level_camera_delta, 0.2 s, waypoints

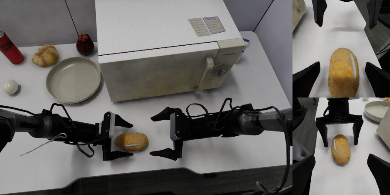R 26 600 190, -86 51 2, 3 2 100, 100. L -58 649 191, 83 55 2, 3 -1 -100, 88. Camera 686, 0 88 47, 100 0 0

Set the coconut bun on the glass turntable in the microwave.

R479512502501495498500 L473469499500493496501
